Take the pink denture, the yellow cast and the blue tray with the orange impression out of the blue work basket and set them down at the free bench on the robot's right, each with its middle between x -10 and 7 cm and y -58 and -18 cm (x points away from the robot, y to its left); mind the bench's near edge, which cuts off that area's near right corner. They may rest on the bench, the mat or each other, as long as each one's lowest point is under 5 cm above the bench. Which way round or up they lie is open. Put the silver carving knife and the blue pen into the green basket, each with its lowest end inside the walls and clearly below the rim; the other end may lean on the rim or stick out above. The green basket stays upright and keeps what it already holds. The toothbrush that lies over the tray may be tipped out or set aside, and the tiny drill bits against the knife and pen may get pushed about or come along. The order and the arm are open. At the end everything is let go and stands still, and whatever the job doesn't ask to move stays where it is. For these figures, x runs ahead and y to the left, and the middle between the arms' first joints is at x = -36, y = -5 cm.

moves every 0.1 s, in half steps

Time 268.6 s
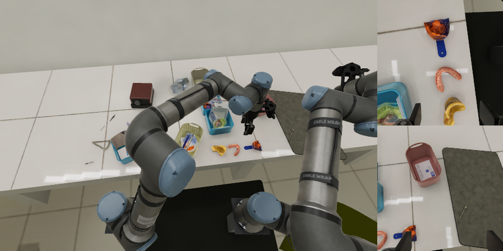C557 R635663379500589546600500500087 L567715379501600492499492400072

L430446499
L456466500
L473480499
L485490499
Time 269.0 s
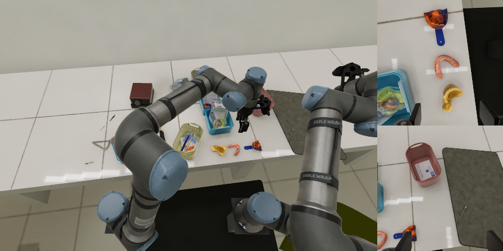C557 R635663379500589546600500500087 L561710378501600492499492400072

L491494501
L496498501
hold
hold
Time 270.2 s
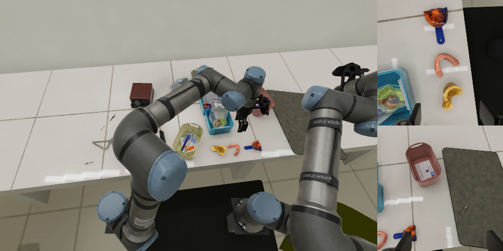C557 R635663379500589546600500500087 L560709378501600493500493400072

hold
hold
hold
hold
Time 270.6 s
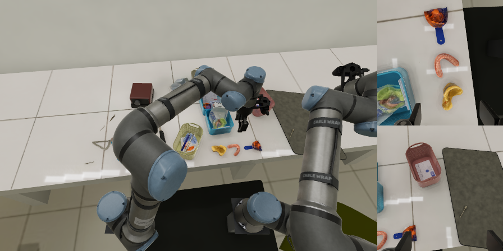C557 R635663379500589546600500500087 L560709378501600493500493400072

done
